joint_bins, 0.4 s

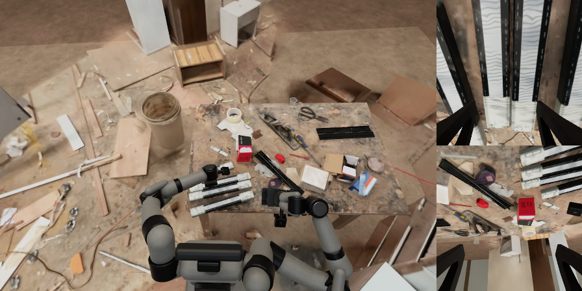R joints 49 79 110 -140 24 -66 -92, 274 -251 378, 54 2 -84, 1 100 3, 89. L joints -49 20 -66 -92 -8 73 -58, 455 45 106, 2 1 -100, -97 -24 -2, 59. Camera -117 -41 1350, 55 3 -84, 2 -100 -2

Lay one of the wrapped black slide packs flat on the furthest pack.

128 128 128 128 128 128 128 252 135 94 137 175 117 117 127 170
